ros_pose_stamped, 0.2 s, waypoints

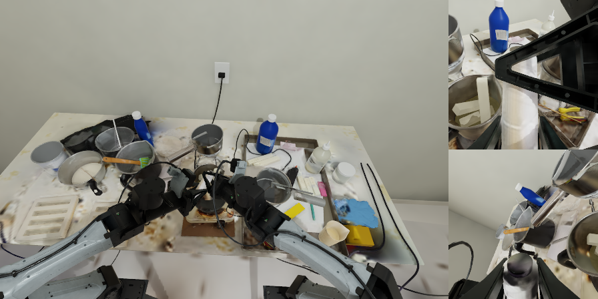R 297 1 301, 69 70 -19, 32 -53 -78, 27. L 261 28 276, 61 -70 -36, -70 -69 16, 32. Camera -65 -50 869, 64 1 -77, 4 -100 2
right_pose: {position: {x: 0.2968, y: 0.0012, z: 0.3007}, orientation: {x: -0.771, y: 0.051, z: -0.416, w: 0.480}}
right_gripper: {position: 0.0266}
left_pose: {position: {x: 0.2610, y: 0.0280, z: 0.2759}, orientation: {x: 0.778, y: -0.276, z: 0.492, w: 0.277}}
left_gripper: {position: 0.0317}

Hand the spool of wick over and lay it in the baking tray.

right_pose: {position: {x: 0.2940, y: 0.0029, z: 0.2963}, orientation: {x: -0.777, y: 0.044, z: -0.407, w: 0.478}}
right_gripper: {position: 0.0000}
left_pose: {position: {x: 0.2438, y: 0.0375, z: 0.2648}, orientation: {x: 0.786, y: -0.301, z: 0.465, w: 0.276}}
left_gripper: {position: 0.0583}
